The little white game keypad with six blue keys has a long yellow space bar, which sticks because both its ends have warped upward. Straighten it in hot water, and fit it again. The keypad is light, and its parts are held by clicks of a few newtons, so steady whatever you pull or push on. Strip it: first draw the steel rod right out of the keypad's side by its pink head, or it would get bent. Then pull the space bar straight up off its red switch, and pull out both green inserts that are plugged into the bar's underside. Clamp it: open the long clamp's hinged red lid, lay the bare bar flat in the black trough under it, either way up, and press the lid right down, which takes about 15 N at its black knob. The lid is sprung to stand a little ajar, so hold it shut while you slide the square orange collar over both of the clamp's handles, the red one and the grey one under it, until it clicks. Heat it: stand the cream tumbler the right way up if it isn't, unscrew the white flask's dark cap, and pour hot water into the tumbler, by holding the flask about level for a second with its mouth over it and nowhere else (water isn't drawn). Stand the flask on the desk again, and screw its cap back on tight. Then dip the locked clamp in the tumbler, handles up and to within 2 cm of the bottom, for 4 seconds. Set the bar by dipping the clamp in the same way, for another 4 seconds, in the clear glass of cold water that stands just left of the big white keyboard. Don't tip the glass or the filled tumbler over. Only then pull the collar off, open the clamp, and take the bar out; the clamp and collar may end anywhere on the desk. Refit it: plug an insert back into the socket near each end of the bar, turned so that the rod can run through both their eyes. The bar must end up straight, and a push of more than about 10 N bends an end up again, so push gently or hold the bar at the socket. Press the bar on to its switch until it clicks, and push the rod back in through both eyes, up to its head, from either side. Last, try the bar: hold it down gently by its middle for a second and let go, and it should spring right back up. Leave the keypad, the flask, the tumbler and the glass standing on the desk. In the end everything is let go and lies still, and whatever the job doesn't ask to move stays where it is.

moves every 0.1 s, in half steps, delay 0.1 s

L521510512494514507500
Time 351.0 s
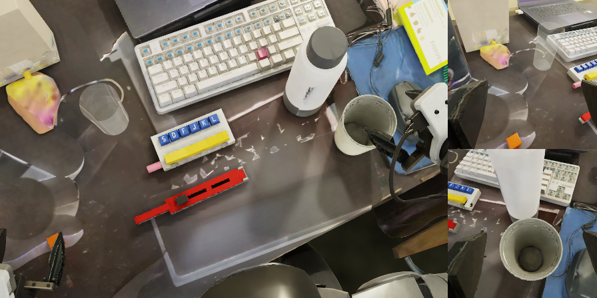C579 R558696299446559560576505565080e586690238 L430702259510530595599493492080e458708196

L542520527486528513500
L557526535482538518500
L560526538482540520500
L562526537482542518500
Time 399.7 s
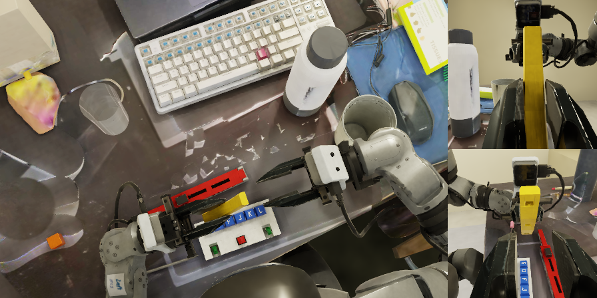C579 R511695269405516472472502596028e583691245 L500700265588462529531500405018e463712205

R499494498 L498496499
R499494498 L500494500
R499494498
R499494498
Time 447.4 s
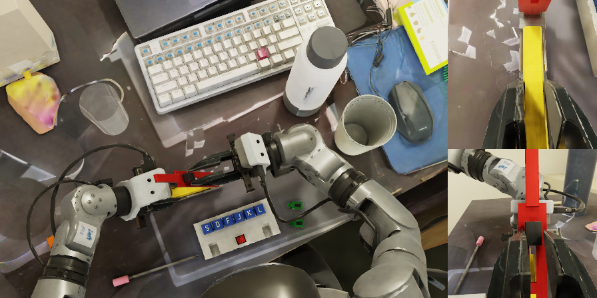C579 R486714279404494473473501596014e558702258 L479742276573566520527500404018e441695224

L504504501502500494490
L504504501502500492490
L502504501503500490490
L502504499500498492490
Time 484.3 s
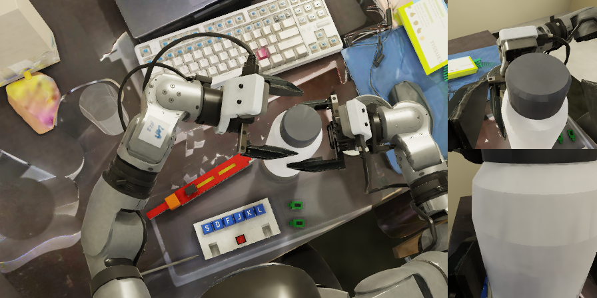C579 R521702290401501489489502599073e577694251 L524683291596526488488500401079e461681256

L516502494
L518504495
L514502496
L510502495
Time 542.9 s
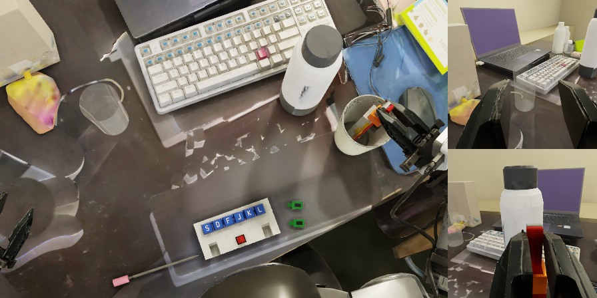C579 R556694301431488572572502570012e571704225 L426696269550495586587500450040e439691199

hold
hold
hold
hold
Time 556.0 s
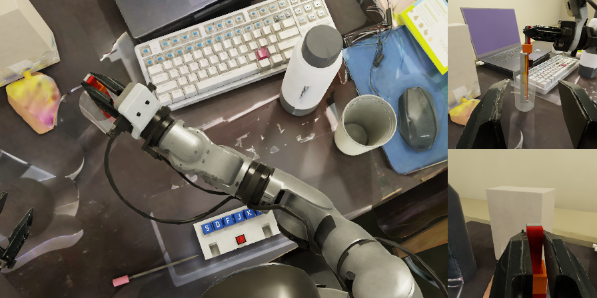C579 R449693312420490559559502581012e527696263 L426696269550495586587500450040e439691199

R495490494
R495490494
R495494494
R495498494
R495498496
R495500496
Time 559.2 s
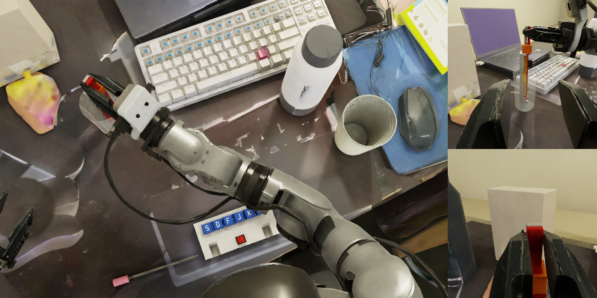C579 R449693312419489558558501581012e527696263 L426696269550495586587500450040e439691199

hold
hold
hold
hold
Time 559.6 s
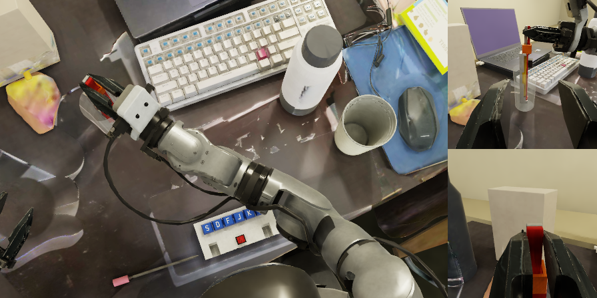C579 R448693312419489558558501581012e527696263 L426696269550495586587500450040e439691199

hold
hold
hold
hold
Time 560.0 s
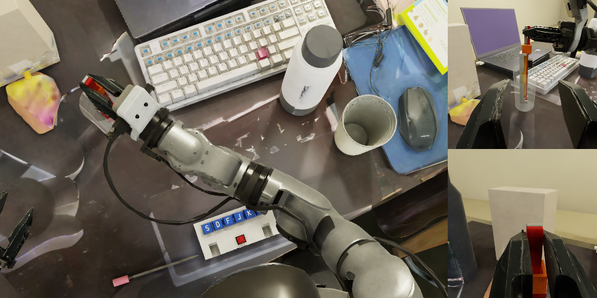C579 R448693312419489558558501581012e527696263 L426696269550495586587500450040e439691199

hold
hold
hold
hold
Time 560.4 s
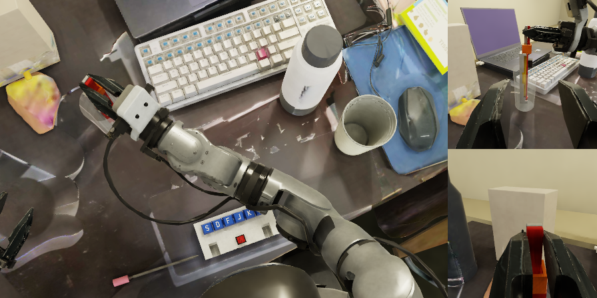C579 R448693312419489558558501581012e527696263 L426696269550495586587500450040e439691199

hold
hold
hold
hold
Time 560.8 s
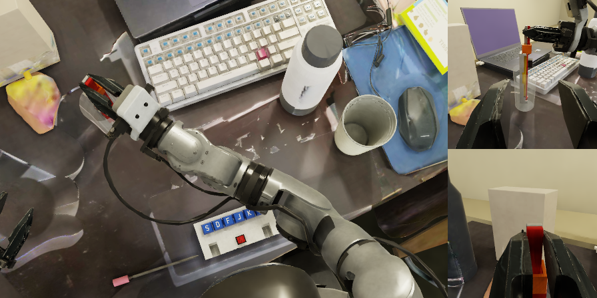C579 R448693312419489558558501581012e527696263 L426696269550495586587500450040e439691199

hold
hold
hold
hold
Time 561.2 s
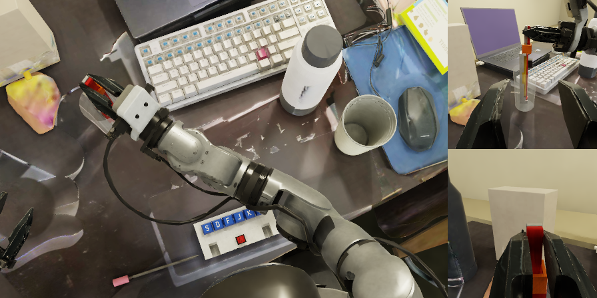C579 R448693312419489558558501581012e527696263 L426696269550495586587500450040e439691199

hold
hold
hold
hold
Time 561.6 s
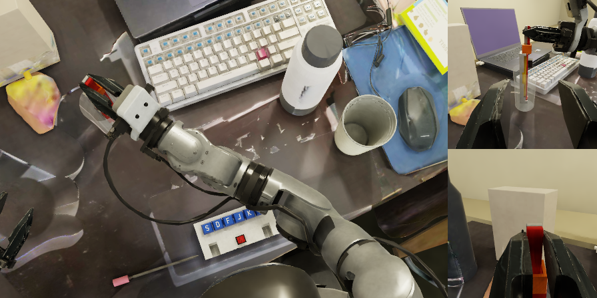C579 R448693312419489558558501581012e527696263 L426696269550495586587500450040e439691199

hold
hold
hold
hold
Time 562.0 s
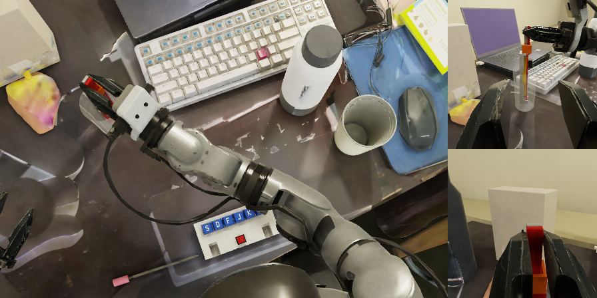C579 R448693312419489558558501581012e527696263 L426696269550495586587500450040e439691199

hold
hold
hold
hold
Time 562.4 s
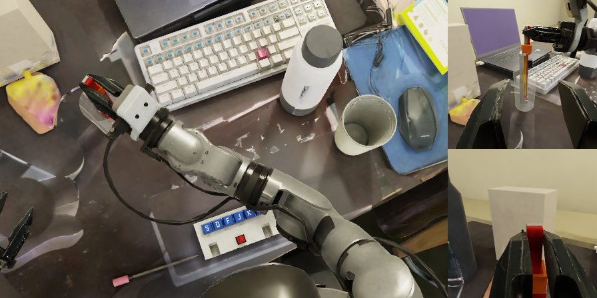C579 R448693312419489558558501581012e527696263 L426696269550495586587500450040e439691199

hold
hold
hold
R499484502
R498470501
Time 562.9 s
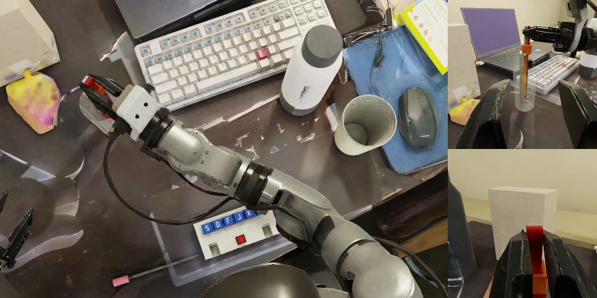C579 R448693312419489558558500581012e527696263 L426696269550495586587500450040e439691199

R498458501
R500456506
R502450507
R504444507
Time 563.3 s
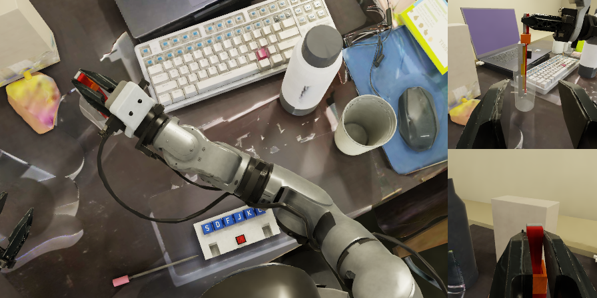C579 R447686311419489557558498582012e527694265 L426696269550495586587500450040e439691199

R505438506
R505436506
R505436506
R507438506
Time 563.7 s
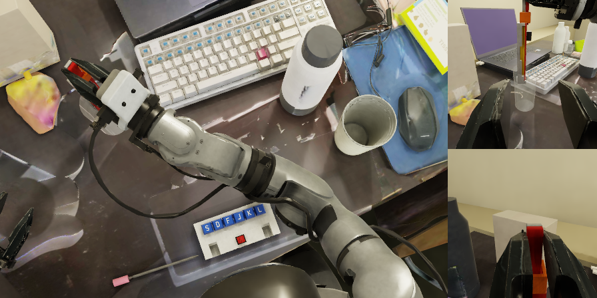C579 R447675311419488557557498582012e526691268 L426696269550495586587500450040e439691199

R507438506
R508440509496504501490
R508438509
R508440509
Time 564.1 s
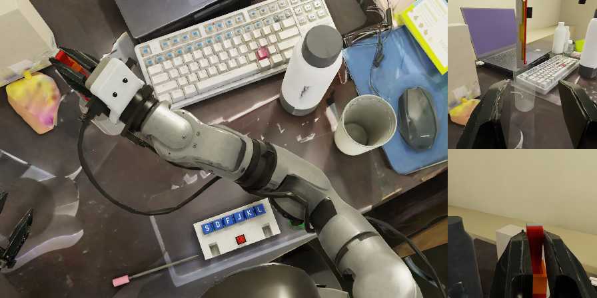C579 R446663311419488557557499582012e525686271 L426696269550495586587500450040e439691199

R535460485494486498490
R565482463494470498490
R572508444495458490490
R558524429493452481490
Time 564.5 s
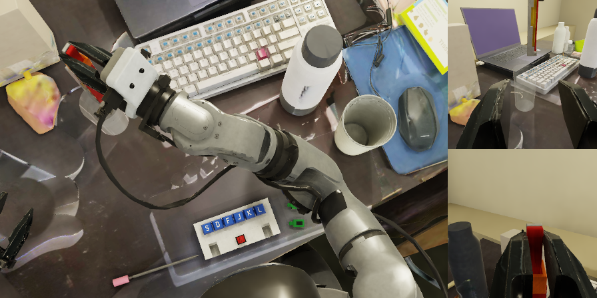C579 R453657308414490549550499587012e530684274 L426696269550495586587500450040e439691199

R539546430490454468490
R531564436487458459490
R525578441485462452490
R526580445487462451490
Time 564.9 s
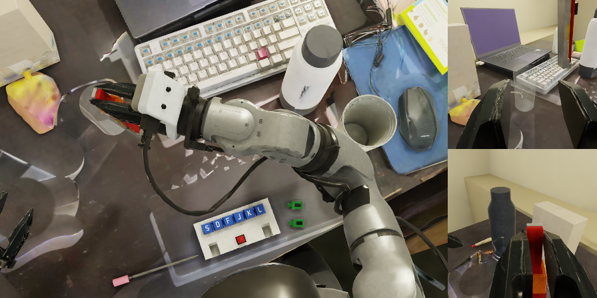C579 R459665296404510524524495597012e540683277 L426696269550495586587500450040e439691199

R524582445490464449490
R523590448490466447490e505476510
R523594455493470444490
R523598463498472443490
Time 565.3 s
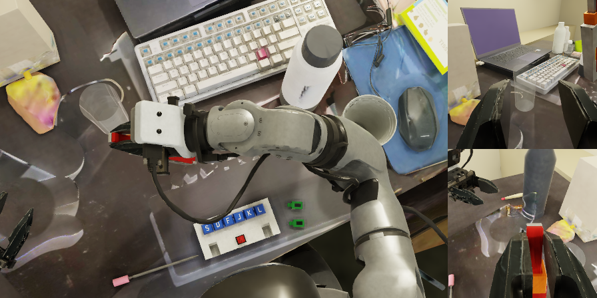C579 R462679284408540500498496600012e542678279 L426696269550495586587500450040e439691199

R522602475505478441490
R521606479506480441490
R520608483511484441490
R517610484513484441490
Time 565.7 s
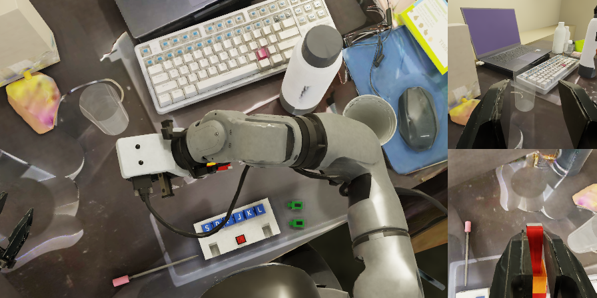C579 R465695276428568487478495597012e537672280 L426696269550495586587500450040e439691199

R517610486515484442490
R517608490517486442490
R519606493517488442490
R518604495517488442490
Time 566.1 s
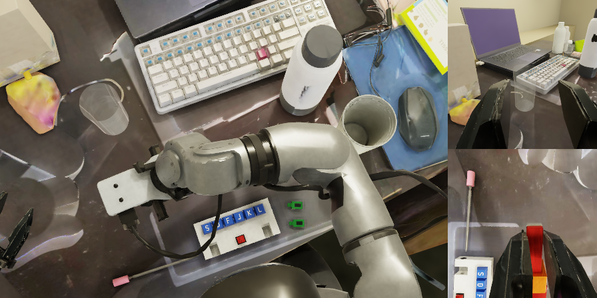C579 R466713270457589487461495592012e526669277 L426696269550495586587500450040e439691199

R516600501517490449490
R515596506515494454490
R515578515510500472490
R512558522508506486490
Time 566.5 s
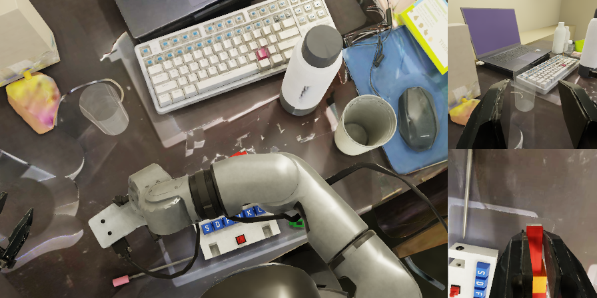C579 R467730265485598491448500585012e513670269 L426696269550495586587500450040e439691199

R511546528506510495490
R507546519503510497490
R505546518501510498490
R507546519501510498490
